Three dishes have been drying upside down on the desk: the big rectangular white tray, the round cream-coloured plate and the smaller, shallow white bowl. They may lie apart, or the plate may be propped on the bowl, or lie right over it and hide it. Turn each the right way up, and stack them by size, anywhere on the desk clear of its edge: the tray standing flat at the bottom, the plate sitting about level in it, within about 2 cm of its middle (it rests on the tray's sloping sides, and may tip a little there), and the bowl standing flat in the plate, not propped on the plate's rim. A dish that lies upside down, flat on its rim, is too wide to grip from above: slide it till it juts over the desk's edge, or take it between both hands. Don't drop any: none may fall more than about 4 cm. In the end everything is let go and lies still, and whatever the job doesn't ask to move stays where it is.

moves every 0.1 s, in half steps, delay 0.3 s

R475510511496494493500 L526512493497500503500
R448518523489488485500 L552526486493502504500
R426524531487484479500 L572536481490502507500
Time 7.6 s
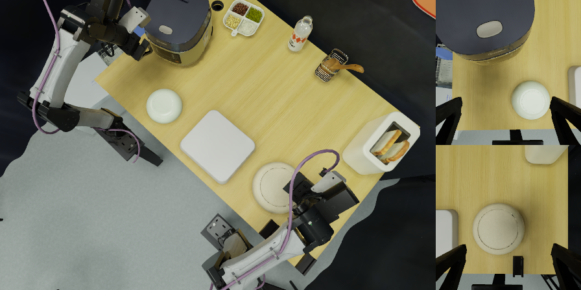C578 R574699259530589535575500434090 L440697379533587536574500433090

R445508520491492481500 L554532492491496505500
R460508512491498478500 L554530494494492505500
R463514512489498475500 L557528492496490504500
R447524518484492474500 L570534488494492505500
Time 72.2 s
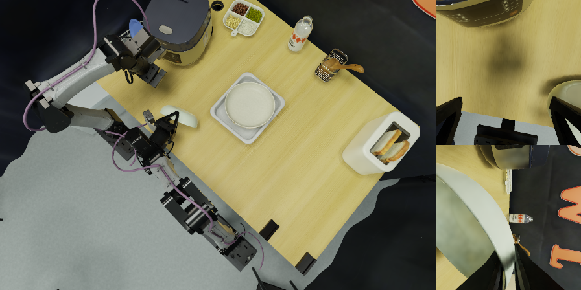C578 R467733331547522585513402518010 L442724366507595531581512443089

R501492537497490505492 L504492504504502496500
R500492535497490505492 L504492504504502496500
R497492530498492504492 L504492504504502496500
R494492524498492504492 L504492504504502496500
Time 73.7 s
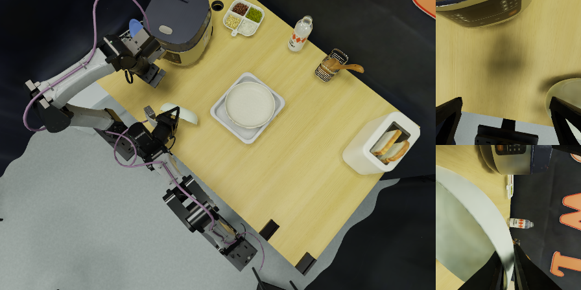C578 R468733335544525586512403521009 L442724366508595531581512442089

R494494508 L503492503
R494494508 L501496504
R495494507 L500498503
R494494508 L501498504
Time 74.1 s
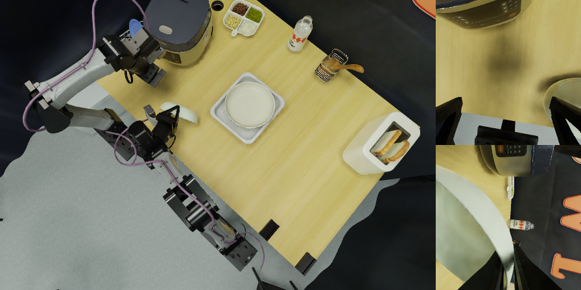C578 R468733336543525587512403522009 L442723367509595531581512442089

R494494508
R495494507
R495494507
R495494507
R495494507
R495494507
R495494507
R494494505
R496494504
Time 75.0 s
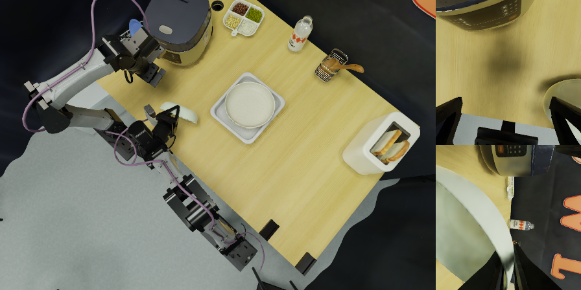C578 R468733336543525587512403522009 L443723367509594532581512442089

R494494503
R496494501
R496494501
R496494501
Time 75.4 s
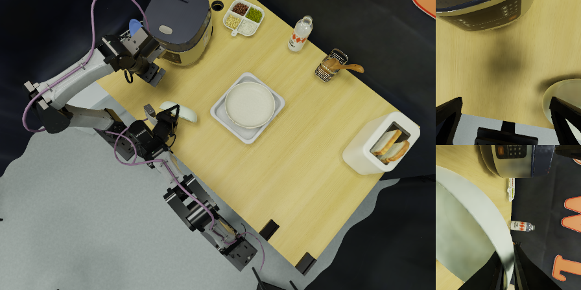C578 R468733337542526587513403522009 L443723367510594532581512442089

R497494500
R527462500501506513492
R558432499497514524492
R584420497494520535492
R597412491494526541492
R573416488500522535492
R563434484497522538492
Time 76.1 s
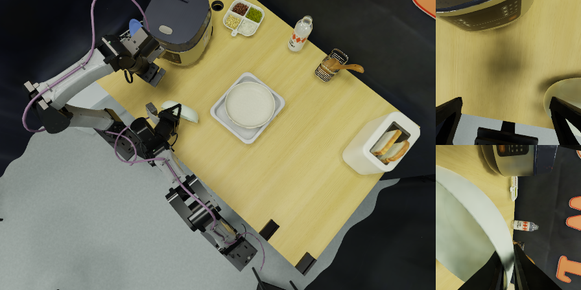C578 R471732338543531585518405526009 L443723367510594532581512442089

R565452479492522539492
R569462478489526545492
R576460477490530546492
R573460477492532548492
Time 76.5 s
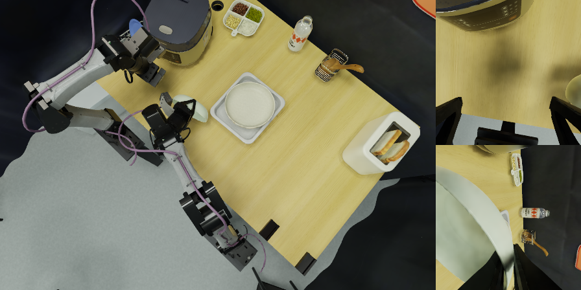C578 R484725339546543577536411528009 L443723367510594532581512442089

R564466475492530548492
R555472475490530546492
R551478476490530546492
R547484477490532546492
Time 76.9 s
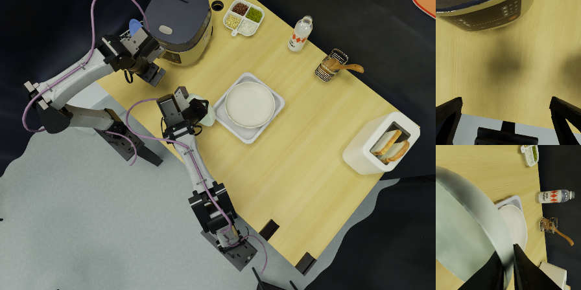C578 R496726338546560565558424529009 L443723367510594532581512442089

R545496478489532545492
R542506481486532545492
R539516484485532543492
R539522487485532543492
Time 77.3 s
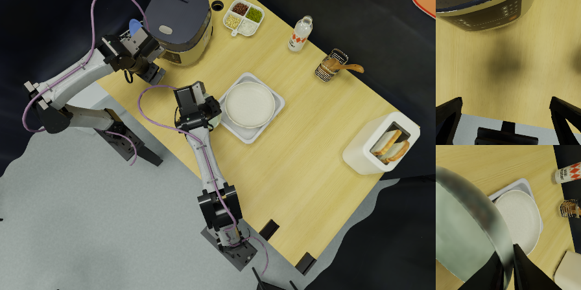C578 R505725336540574554578441523009 L443723367509594532581512442089

R538522485485532543492
R537518488488532543492
R537516491489534542492
R537514491492534542492
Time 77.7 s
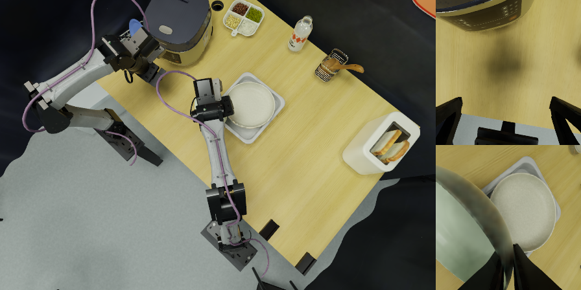C578 R514729335531585542591461512009 L443723367509594532581512442089

R537514491492534542492
R537514491493534544492
R536514492493534544492
R534514493493534544492
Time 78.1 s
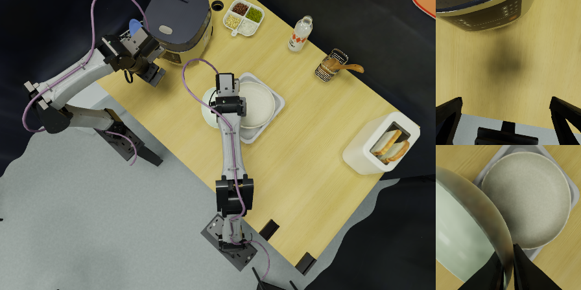C578 R522733335519593532598481497009 L443723367509594532581512442089

R533516495493534544492
R529518496493534544492
R527518497493532544492
R526522499495532545492
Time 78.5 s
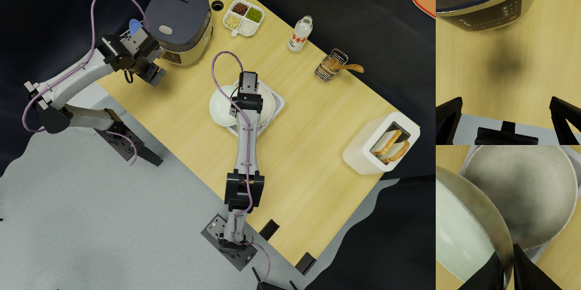C578 R531738334505596526597501478009 L443723367509594532581512442089

R524522500495532545492
R523526498495532545492
R521526503496532547492
R517526504498528545492
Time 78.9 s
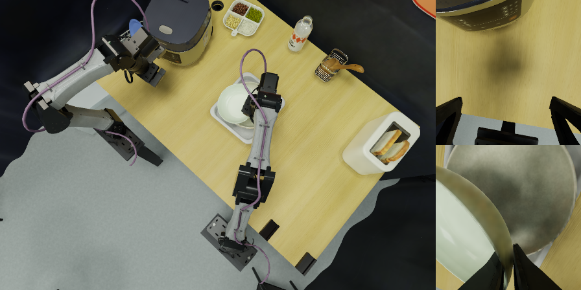C578 R539743334491597523590518460009 L443723367509594532581512442089

R511522506499524541492
R504516507500520535492
R494502508501512526492
R490498509503508521492
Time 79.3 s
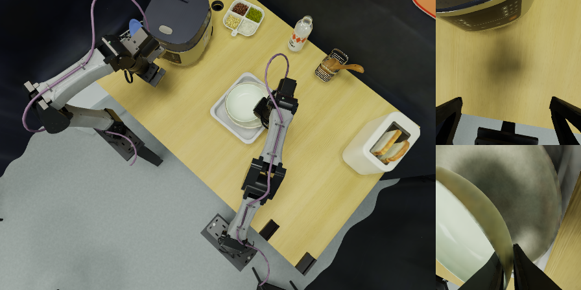C578 R546751334476594523576533444009 L443723367509594532581512442089

R488496508505504517492
R490500507503504516492
R494504505502504514492
R497506503501504513492
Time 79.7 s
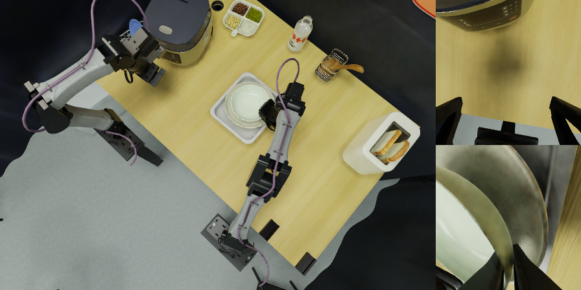C578 R548755335467591524566540437009 L443723367509594532581512442089

R496506501502504511492
R494502503502502511492
R491496502504502510492
R487496498501500510492
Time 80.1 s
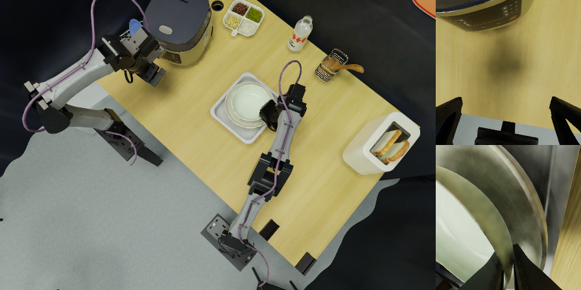C578 R549758335464590525563543435009 L443723367509594532581512442089

R487494498500500508492
R486496496500498508492
R488494495500498508492
R488492495501498507492
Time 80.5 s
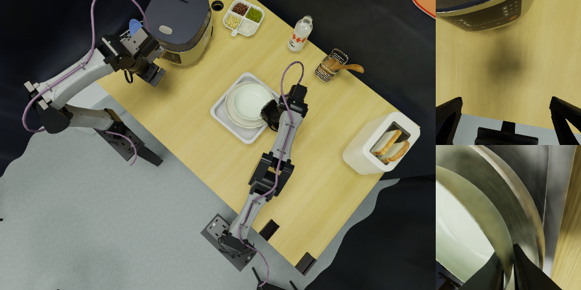C578 R550758336463589527561545435009 L443723367509594532581512442089

R488490495501498507492
R488490495500498506492
R488490495500498506492
R488490495500498506492
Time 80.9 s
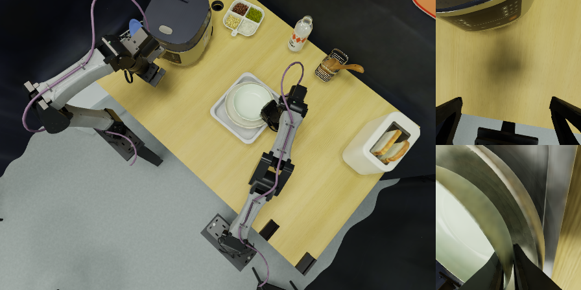C578 R550759336463589527561545435009 L443723367509594532581512442089

R488490495500498506492
R488490495500498506492
R488490495
R489490497
R492492497
R496492498
R497492500
R497492500
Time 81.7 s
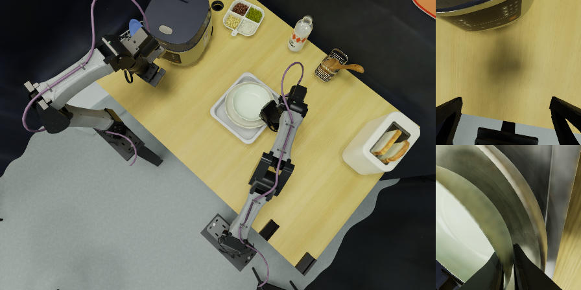C578 R549758336461588526560546434009 L443723367509594532581512442089

R497492500
R499492501
R499492501
R499492501
R499492501
R499492501
R500492500
R500492500
R497498503497500494492
R494506503494500487492
R497512503494500487492
R497518503495500488492
R500518503496500490492
R503520503498500491492
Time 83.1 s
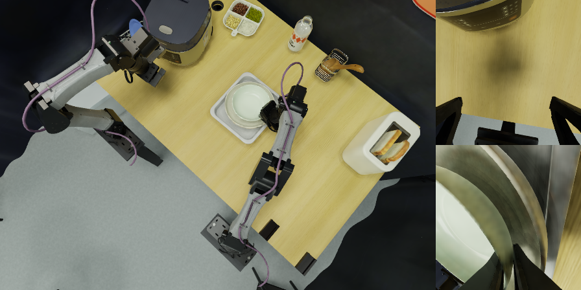C578 R548759335461589525560545434009 L443723367509594532581512442089

R504520502496500493514
R501520499496500493512
R501520499495500494510
R500520497495500494500
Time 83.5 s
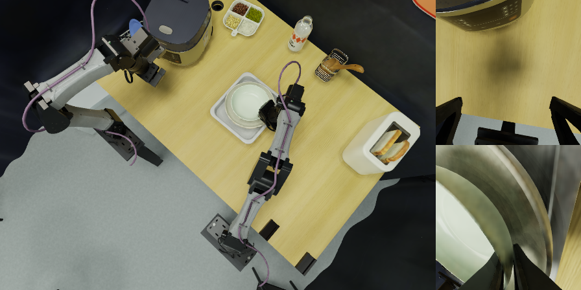C578 R548759336463589525561544434010 L443723367509594532581512442089

R500520497495500494500
R500520497495500494500
R505502493495500494507
R509486489495500494507
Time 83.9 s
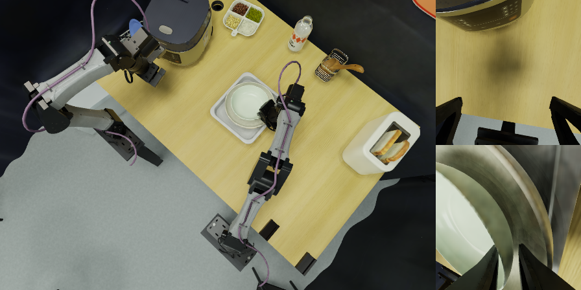C578 R548759336463589525561544434021 L443723367509594532581512442089

R521454481495500494517
R531426475495500494514
R542412448495504486510
R553412418494508478500
R552420384490512471530
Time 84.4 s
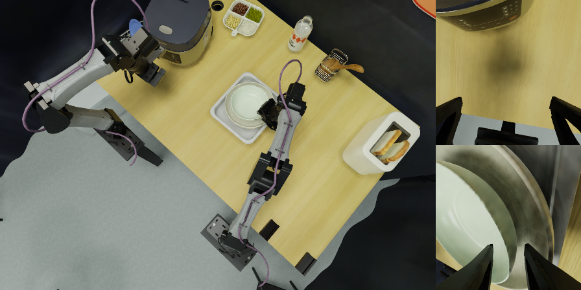C578 R548755336463589525561544434036 L443723367509594532581512442089

R554416374494514463529
R547434396498512464535
R542458427499508469520
R536482454497506473511
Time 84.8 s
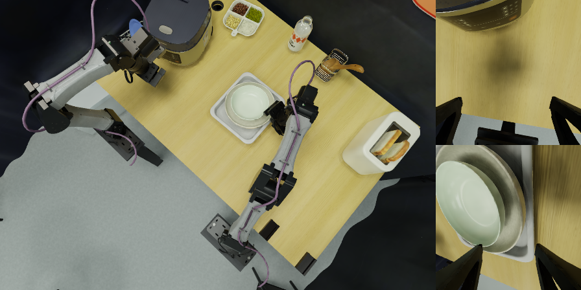C578 R554741326469591526559540430063 L443723367509594532581512442089

R529498463496504477500
R525498465495504480500
R524490467498502480500
R526484472500502482500
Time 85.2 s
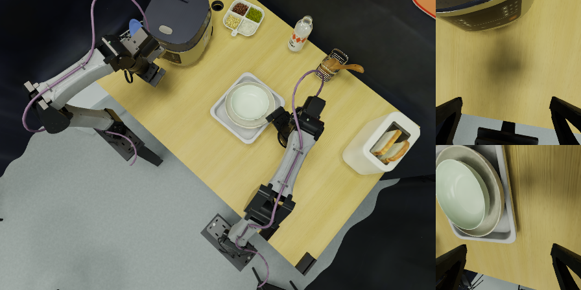C578 R558733315480594529560535428089 L443723367509594532581512442089

R524486473500502482500
R523490471498502483500
R521494470498504483500
R518494475497502484500
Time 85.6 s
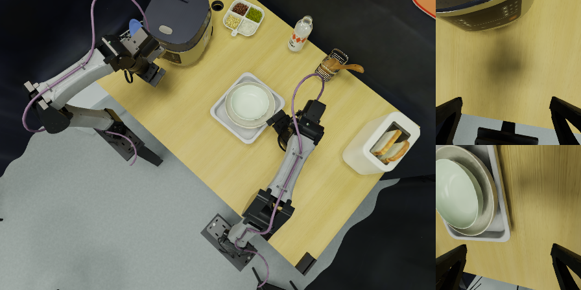C578 R559732312483594529560533427089 L443723367509594532581512442089

R518496481497502484500
R518498487496500487500
R515498487496500487500
R515498487498500489500
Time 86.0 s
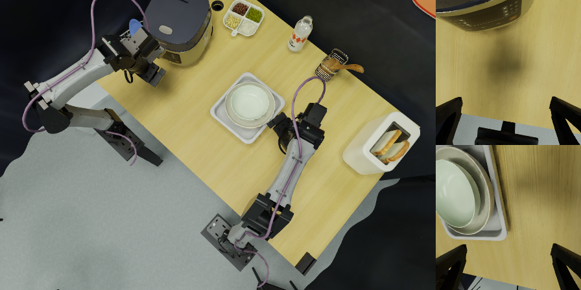C578 R560731310486595529560532426089 L443723367509594532581512442089

R515498487498500489500
R515498487498500489500
R515498487496500487500
R515498487496502487500
R513498488498502489500
R510498491498500491500
R510500491498500491500
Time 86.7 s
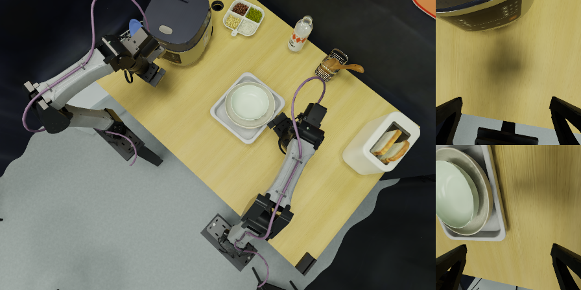C578 R560731309487595529560531426089 L443723367509594532581512442089

R509500492499500493500
R509500492499500493500
R509500492499500493500
R509498492499500493500
R509498492499500493500
R509498492499500493500
R509498492499500493500
R509498492499500493500
R509498492497502494500
R506500495
R503502497
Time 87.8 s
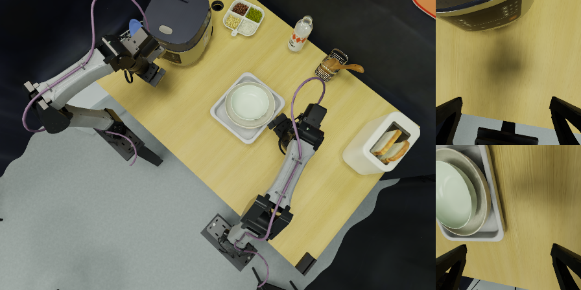C578 R561731308489595528561529426089 L443723367509594532581512442089

hold
hold
hold
hold
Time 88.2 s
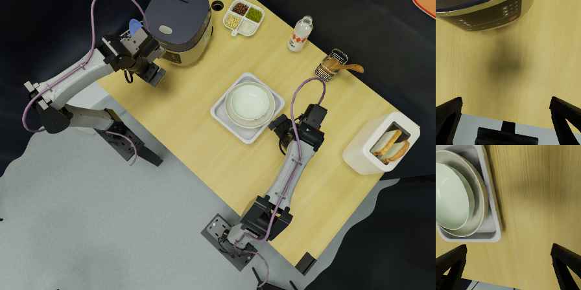C578 R562731308490596528561528426089 L443723367509594532581512442089

hold
hold
hold
hold
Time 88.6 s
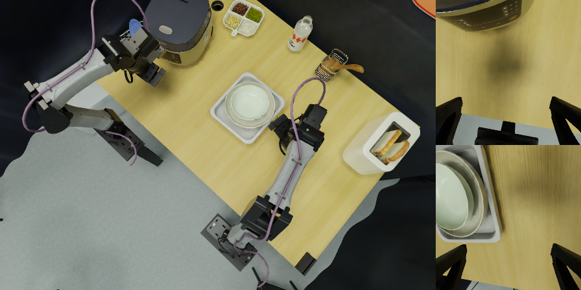C578 R562731308491596528561527426089 L443723367509594532581512442089

hold
hold
hold
hold
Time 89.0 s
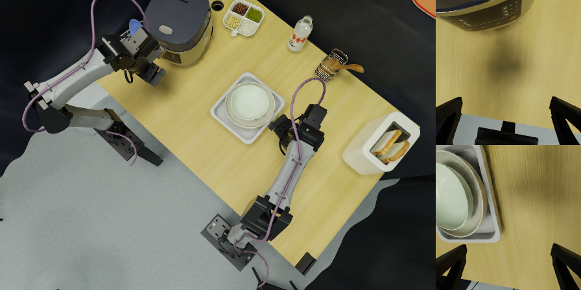C578 R562731308491596528561527426089 L443723367509594532581512442089

hold
hold
hold
hold
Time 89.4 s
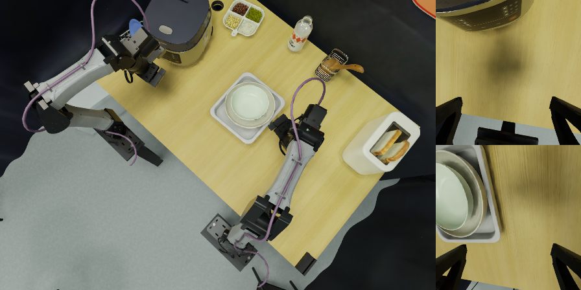C578 R562731308491596528561527426089 L443723367509594532581512442089

done
